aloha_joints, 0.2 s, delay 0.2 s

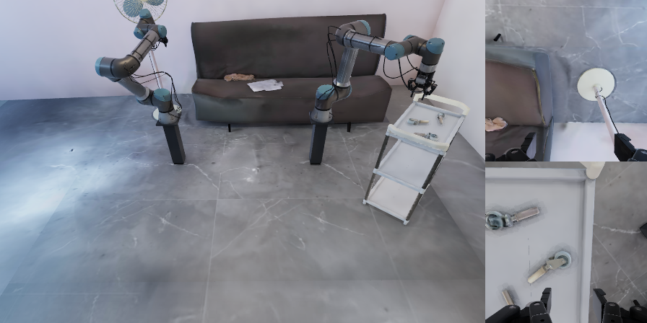R joints -57 -84 79 -82 -80 -109, -340 -1009 467, 14 -11 -98, 62 78 0, 50. L joints 73 -127 112 -102 -82 -17, 368 642 536, 48 1 -88, -3 100 -1, 88. Camera -1841 -163 1306, 75 8 -66, 6 -100 -5
[1.273, -2.217, 1.949, -1.781, -1.425, -0.292, 1.00, -0.993, -1.463, 1.385, -1.436, -1.403, -1.895, 0.58]

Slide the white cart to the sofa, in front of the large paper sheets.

[1.273, -2.217, 1.949, -1.781, -1.425, -0.292, 1.00, -0.868, -1.553, 1.772, -1.790, -1.557, -1.765, 0.58]
